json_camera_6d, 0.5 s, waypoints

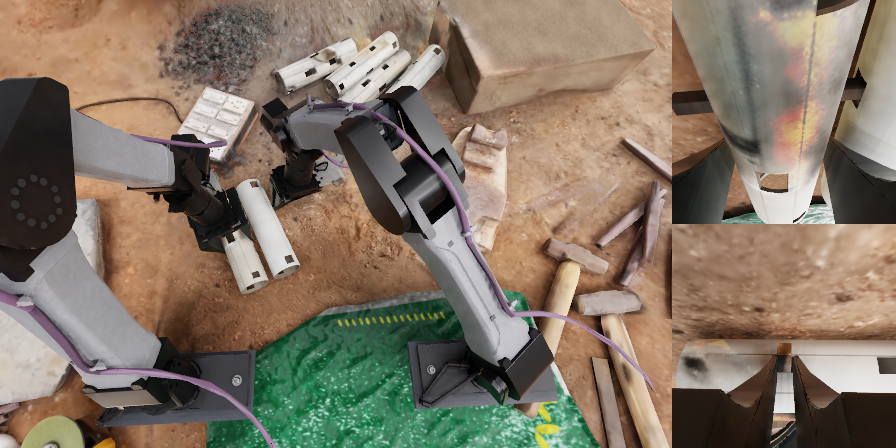R -132 -48 686, -23 47 85, 44 83 -34, 11. L -221 39 656, 13 36 93, 89 -46 5, 60. Camera 661, 1 -36 -93
{"right": {"position": [-0.132, -0.048, 0.686], "rotation": [0.869, -0.297, 0.396, 0.441, 0.829, -0.343], "gripper": 0.011}, "left": {"position": [-0.221, 0.039, 0.656], "rotation": [-0.442, -0.815, 0.375, 0.888, -0.458, 0.053], "gripper": 0.060}}

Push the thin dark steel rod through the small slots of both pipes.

{"right": {"position": [-0.129, -0.052, 0.685], "rotation": [0.870, -0.298, 0.393, 0.440, 0.827, -0.350], "gripper": 0.026}, "left": {"position": [-0.222, 0.038, 0.651], "rotation": [-0.440, -0.817, 0.373, 0.890, -0.454, 0.055], "gripper": 0.075}}
